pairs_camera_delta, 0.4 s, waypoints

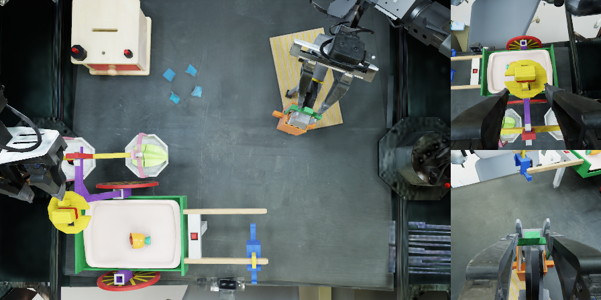R 162 -82 637, -29 86 42, -94 -33 3, 30. L -267 65 492, 13 74 66, -99 4 15, 41. Camera 852, -1 -3 -100

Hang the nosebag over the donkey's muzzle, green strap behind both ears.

R: position x=+1 y=-6 z=-4 rotation rx=+0.3 ry=-0.1 rz=-0.3 | L: position x=+0 y=+0 z=+0 rotation rx=+0.0 ry=+0.1 rz=+0.1 grip=-1
